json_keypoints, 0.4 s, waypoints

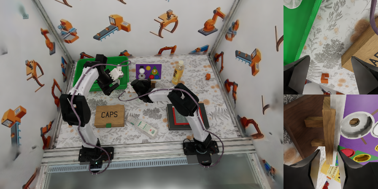R 453 -35 62, 88 -8 -47, 47 -2 88, 33. L 369 243 136, 21 -18 -96, -87 -49 -10, 81. Camera -193 27 950, 52 -1 -85, -5 -100 -2
{"right": {"points": [347.1, -25.4, 118.3, 440.1, -34.2, 38.4, 465.0, -35.3, 85.2]}, "left": {"points": [343.4, 264.2, 250.9, 324.8, 217.7, 130.7, 412.2, 267.5, 140.4]}}

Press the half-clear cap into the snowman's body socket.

{"right": {"points": [346.8, -25.9, 117.4, 443.1, -34.8, 43.4, 462.1, -35.8, 79.6]}, "left": {"points": [343.5, 264.1, 250.9, 324.6, 217.4, 130.7, 412.6, 267.3, 140.5]}}
